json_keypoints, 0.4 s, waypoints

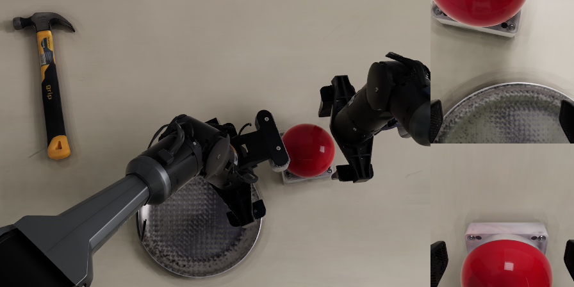R 371 -195 56, 0 15 -99, -99 -11 -2, 100. L 313 -46 56, 6 -30 -95, -96 -29 3, 99. Camera 94 2 877, 32 -1 -95, -2 -100 0
{"right": {"points": [370.8, -212.9, 175.0, 430.2, -188.3, 57.3, 311.4, -201.6, 55.3]}, "left": {"points": [306.2, -10.4, 170.4, 256.4, -63.5, 58.0, 370.0, -28.5, 54.1]}}

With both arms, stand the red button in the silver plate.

{"right": {"points": [369.3, -211.7, 161.8, 429.0, -185.7, 44.5, 310.0, -198.1, 42.3]}, "left": {"points": [347.3, -36.7, 176.1, 293.7, -91.5, 66.1, 411.4, -72.3, 63.9]}}
